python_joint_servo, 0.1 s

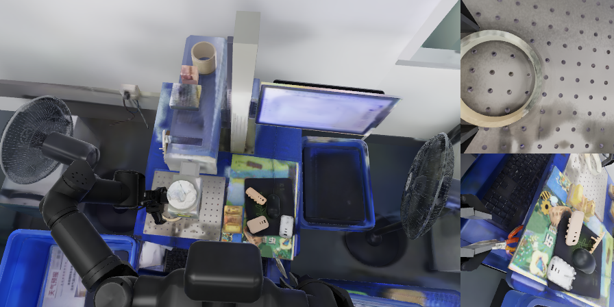R joints 47 -72 42 -113 -35 -22 -22, 85 -237 24, 56 43 -71, 50 -86 -13, 35. L joints 84 133 24 -101 51 11 -9, 315 265 -2, 2 -26 -97, -100 -9 0, 106. Camera 50 -12 1362, 36 2 -93, 9 -100 1
right.servo_j([0.826, -1.264, 0.726, -1.978, -0.607, -0.385, -0.380])
right.gripper.move(0.035)
left.servo_j([1.458, 2.319, 0.421, -1.771, 0.887, 0.198, -0.155])
left.gripper.move(0.106)

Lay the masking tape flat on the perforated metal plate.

right.gripper.move(0.036)
left.servo_j([1.418, 2.277, 0.387, -1.776, 0.852, 0.177, -0.182])
left.gripper.move(0.107)
